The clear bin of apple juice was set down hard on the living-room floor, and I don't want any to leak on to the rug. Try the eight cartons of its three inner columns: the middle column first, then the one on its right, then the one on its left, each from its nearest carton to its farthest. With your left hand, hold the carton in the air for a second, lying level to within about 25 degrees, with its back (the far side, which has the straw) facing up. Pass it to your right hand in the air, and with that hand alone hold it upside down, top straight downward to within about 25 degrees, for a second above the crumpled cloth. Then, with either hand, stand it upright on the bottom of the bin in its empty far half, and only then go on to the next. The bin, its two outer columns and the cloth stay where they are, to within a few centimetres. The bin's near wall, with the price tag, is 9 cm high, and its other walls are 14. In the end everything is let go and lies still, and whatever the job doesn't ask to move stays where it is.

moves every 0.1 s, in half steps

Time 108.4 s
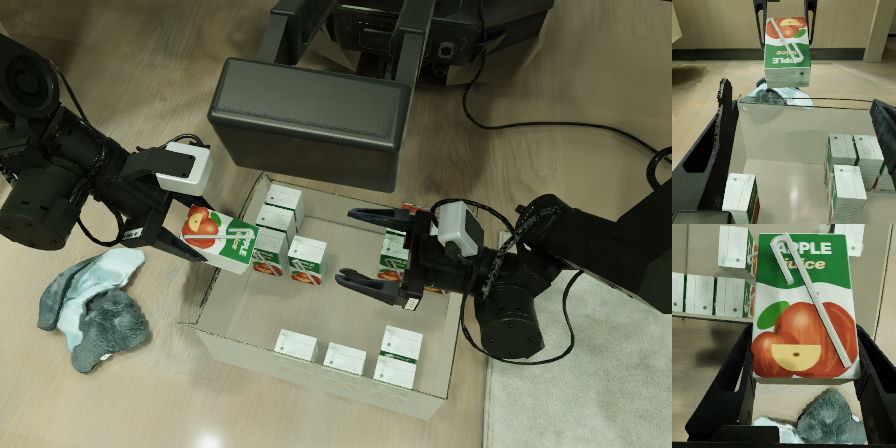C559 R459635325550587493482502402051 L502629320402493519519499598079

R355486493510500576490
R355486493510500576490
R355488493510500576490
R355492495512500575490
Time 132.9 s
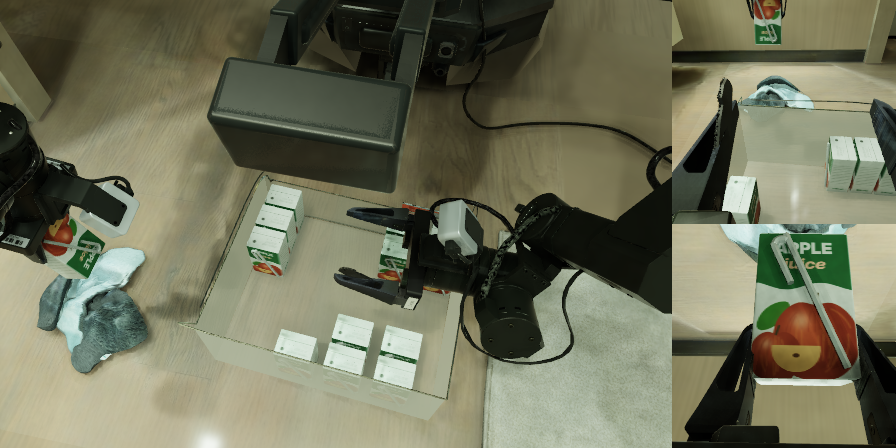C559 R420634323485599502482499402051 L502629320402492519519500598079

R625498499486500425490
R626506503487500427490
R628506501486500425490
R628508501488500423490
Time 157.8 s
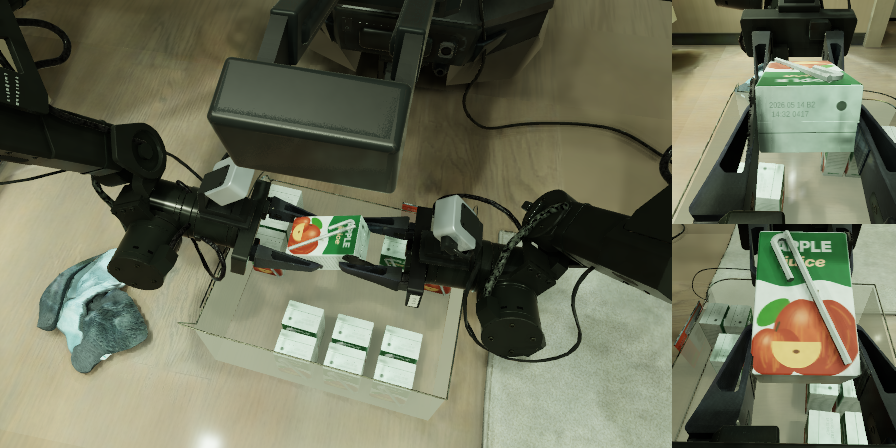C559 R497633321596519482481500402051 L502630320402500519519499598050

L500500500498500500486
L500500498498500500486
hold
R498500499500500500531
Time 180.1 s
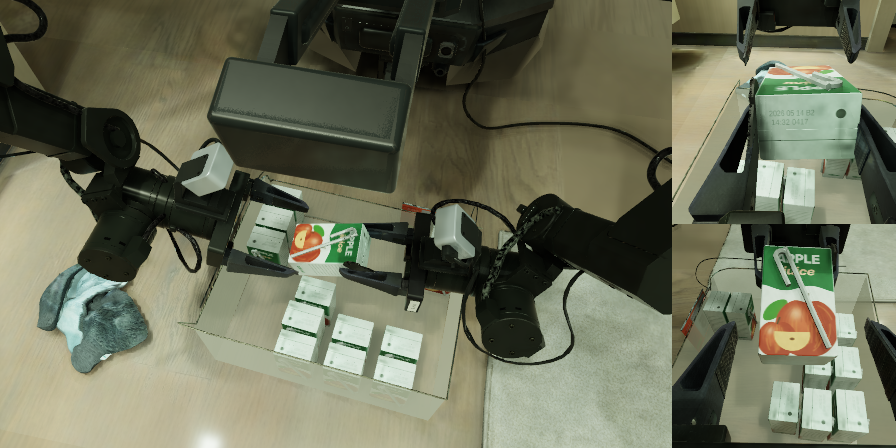C559 R488629322595525482481500402080 L502633319401500517517495599050

R403470517501502514500 L502516500523484460490
R413468514502500518500 L505524503532476443490
R419464515504500516500 L507524504533470439490
R419464513504502516500 L507520504533466441490
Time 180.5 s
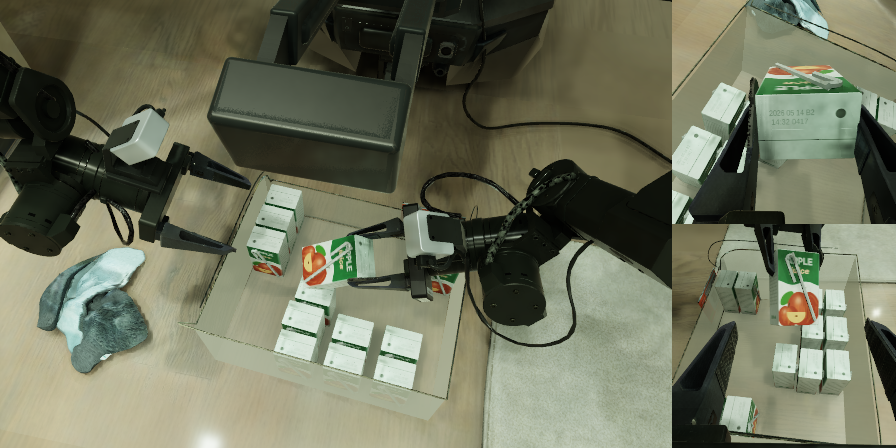C559 R472622325593532483482500402080 L504640319408538502490472596050

R419466513502502518500 L505522505532460443490
R421466513502500518500 L503522505528458446490
R438474506503500514500 L503522505525452449490
R453484503505502511500 L502524508523448449490
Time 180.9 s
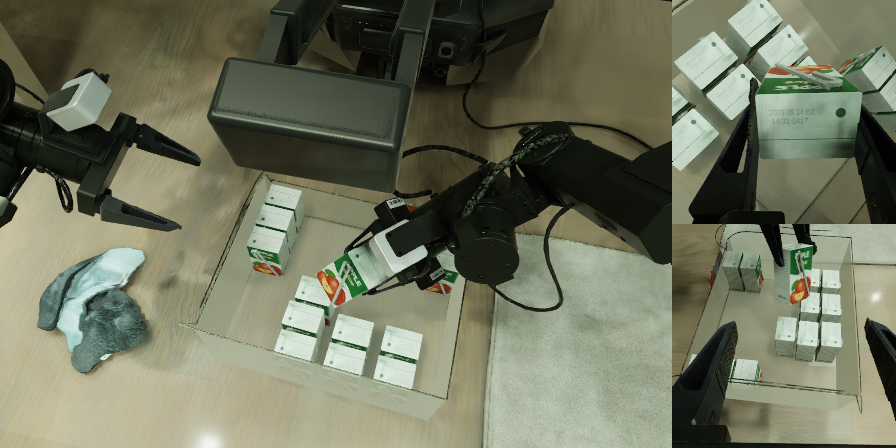C559 R460615328591538483482499402080 L507646319434573485447468578050

R474496502504502507500 L500526508519446450490
R486502501503502505500 L498528511515444451490
R494502501 L499526506510442455490
R496502501 L499526504504440456490
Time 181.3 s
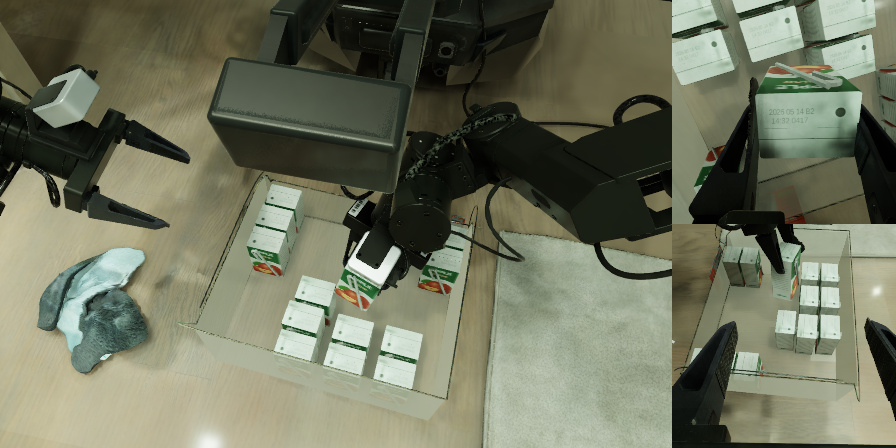C559 R458614327590540483481500402080 L509652320473592473412488546050

R496502501 L497522503502454467490
R497504503 L495516503501468477490
R497504503 L496506501499486488490
L498500499499496496490
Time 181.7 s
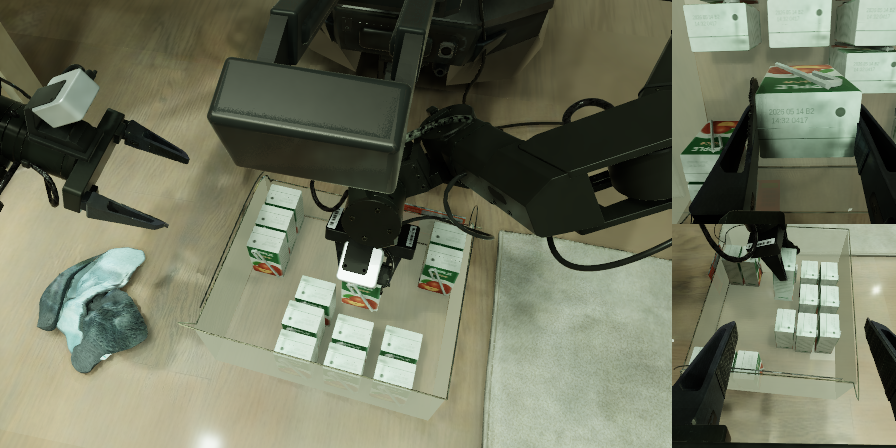C559 R458615327590540483481500402080 L509655321491595470404500528050

hold
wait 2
L502514500
L500528498
L503562495
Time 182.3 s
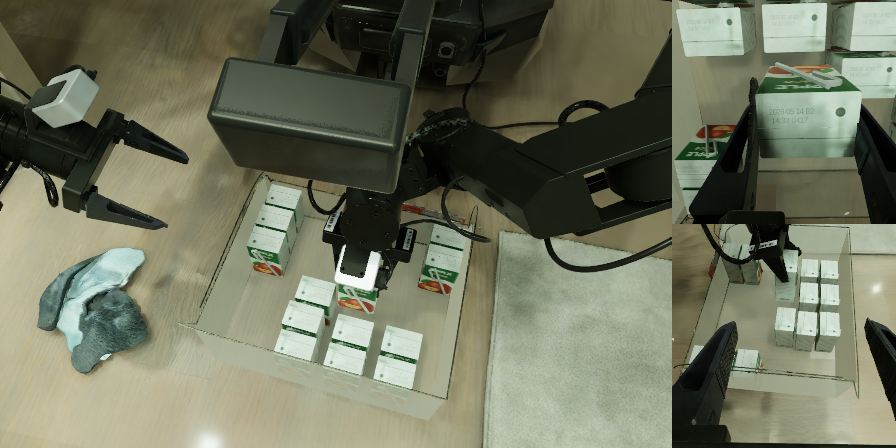C559 R458615328590541483481500402080 L508657320490595470404499528050

L505586497497498497490
L509590496
L507580496
L504556493
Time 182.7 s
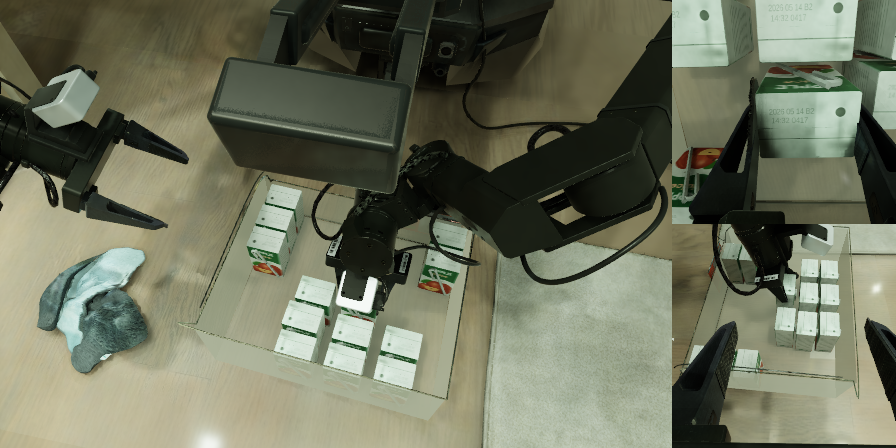C559 R458615328590541483481500402080 L509672320492595469404501528050

L502540491
L503526493
L503518497
L504510499
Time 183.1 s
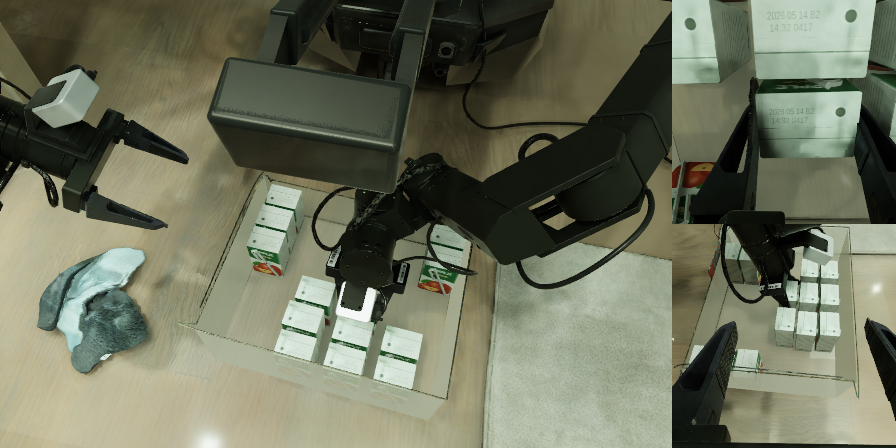C559 R458615328590541483481500402080 L509677319492595469404501528050

L502506500
L502504500
L504504499
L504504499
L504504501
L504504501
hold
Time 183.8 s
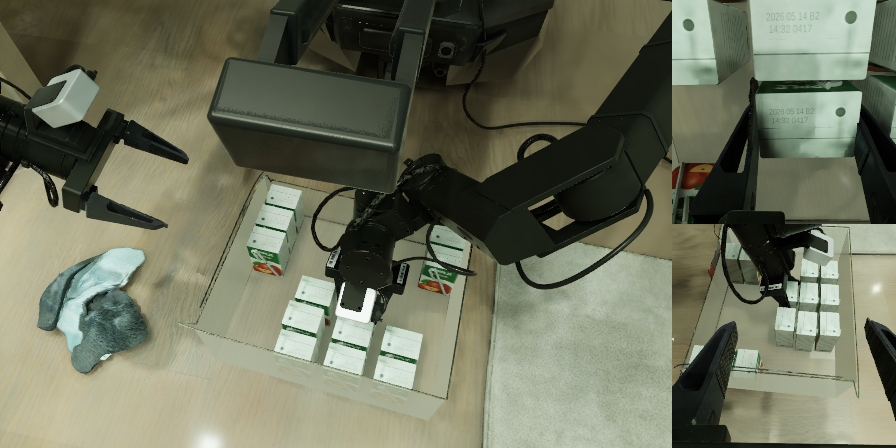C559 R458615328590541483481500402080 L509677319492595469404501528050

L502500500500500500514
L500498500500500500509
L500482502500500500505
L500468502
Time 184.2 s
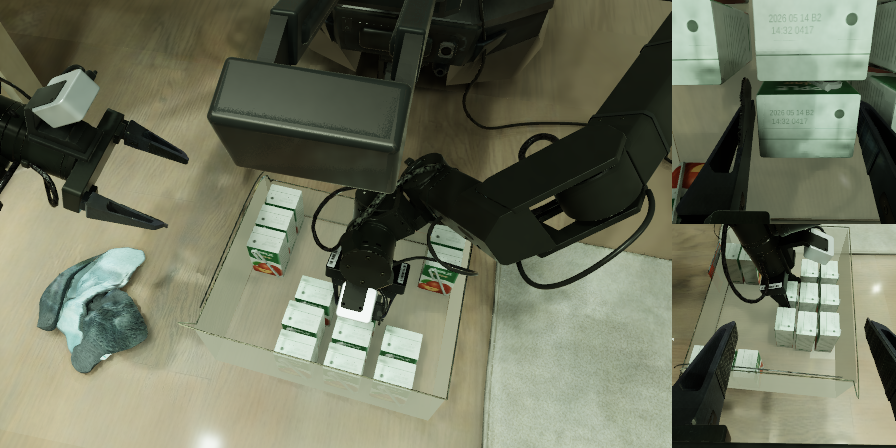C559 R458615328590541483481500402080 L509676319492595468404501527058

L500432502
L499404504
L503390503
L509390504
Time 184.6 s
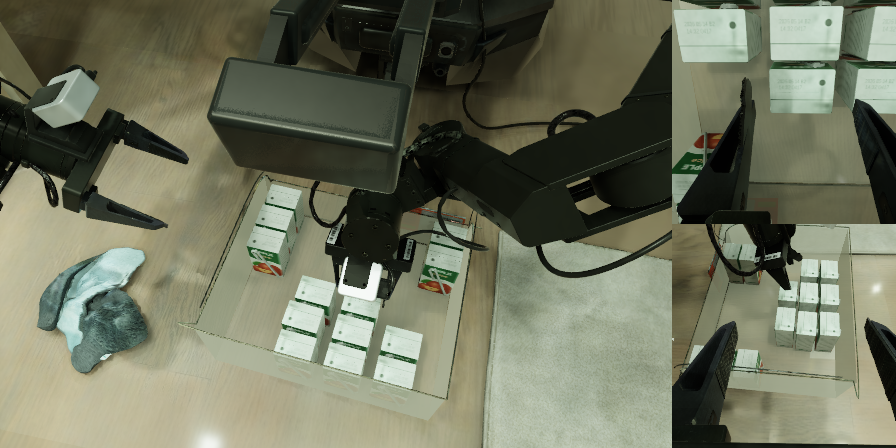C559 R458615328590541483481500402080 L509659319493594468403501526058

L548412501506504501500
L578430498510504500500
L619452490511502495500
L639466490513502495500
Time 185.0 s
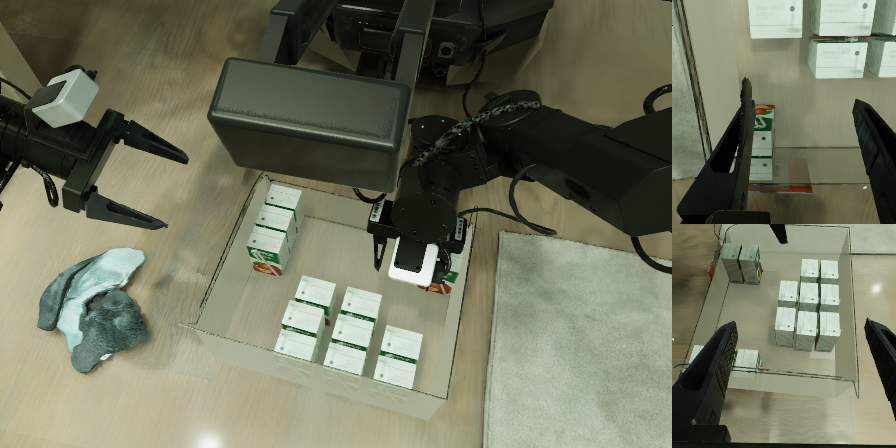C559 R458615328590541483481500402080 L524645318491596474404499527058

L648474492515502492500
L644472491515500492500
L609478493511500493500
L579484494505500495500
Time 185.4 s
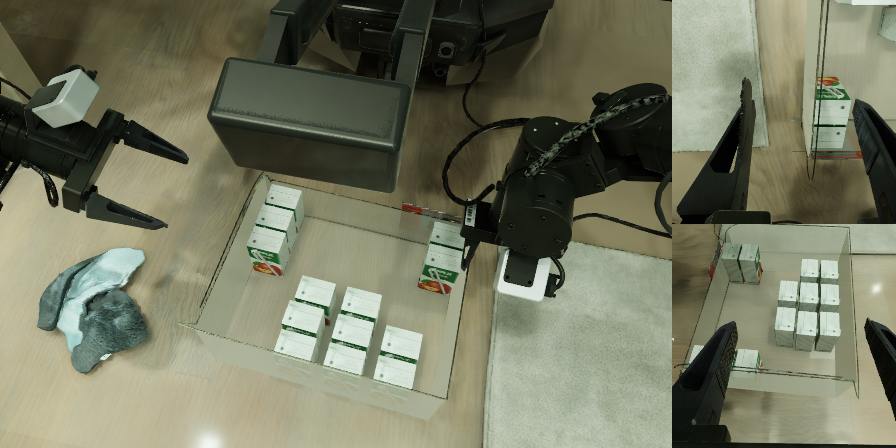C559 R458615328590541483481500402080 L548641316494598482403499526058

L537494500
L517500504
L505500503
L505500503
L504500501
hold
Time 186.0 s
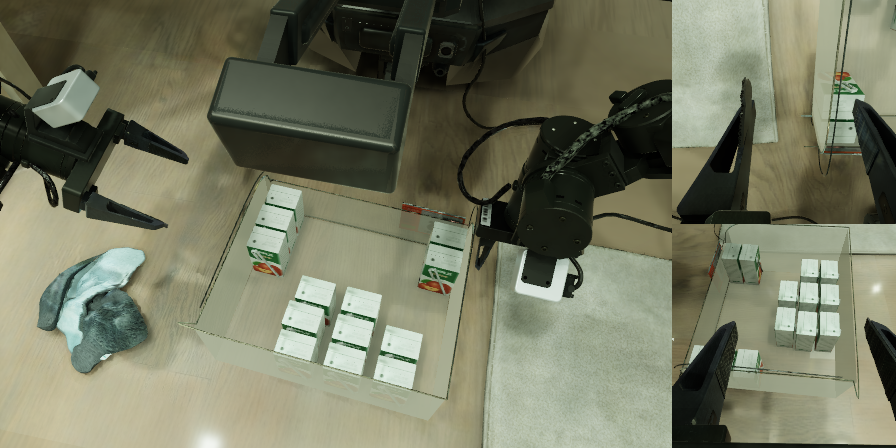C559 R458615328590541483481500402080 L551640316495598482404500526058

hold
hold
hold
hold
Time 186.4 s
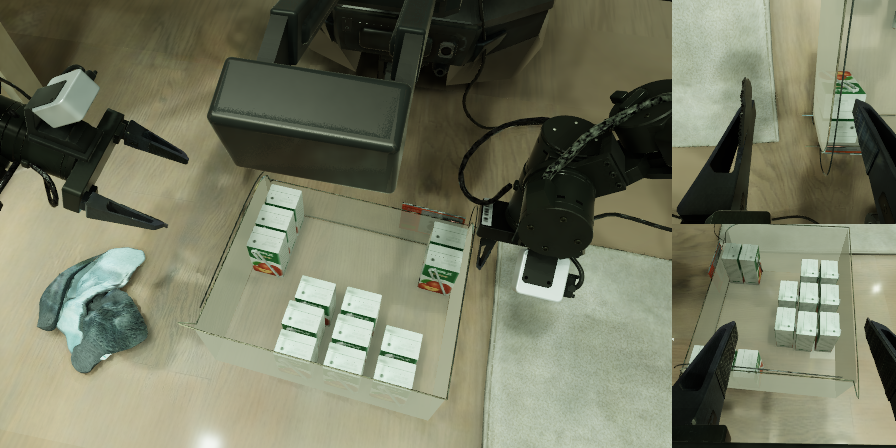C559 R458615328590541483481500402080 L551640316495598483404500527058

hold
hold
hold
hold
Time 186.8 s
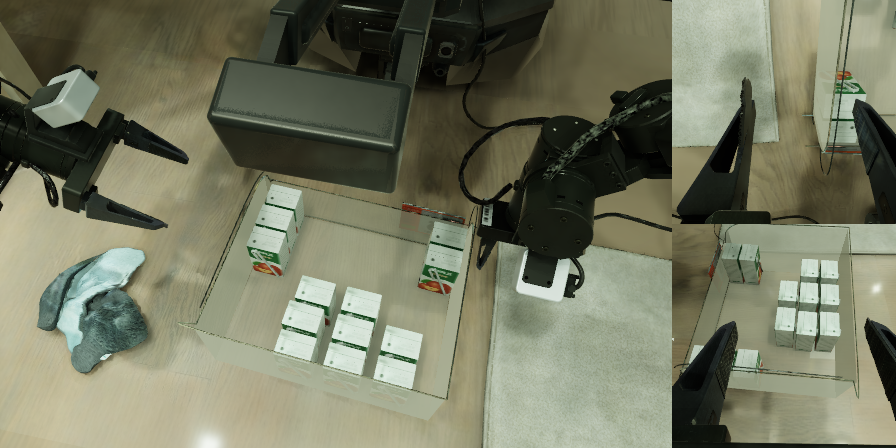C559 R458615328590541483481500402080 L551640316495598483404500527058

hold
hold
hold
hold
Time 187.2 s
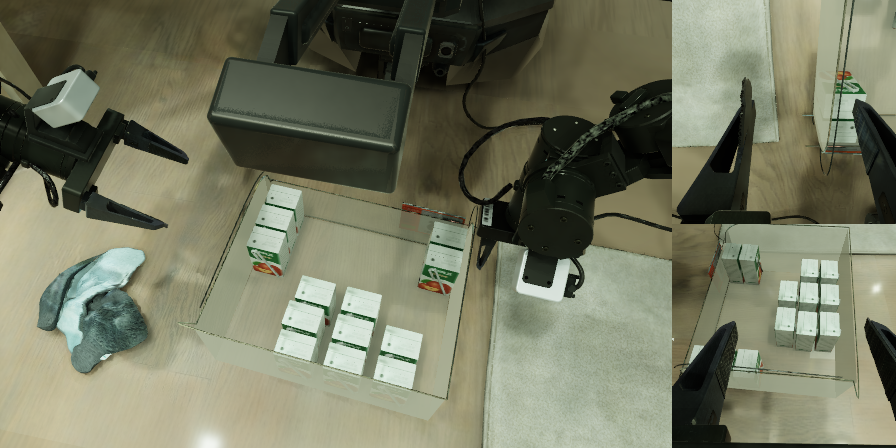C559 R458615328590541483481500402080 L551640316495598483404500527058

done
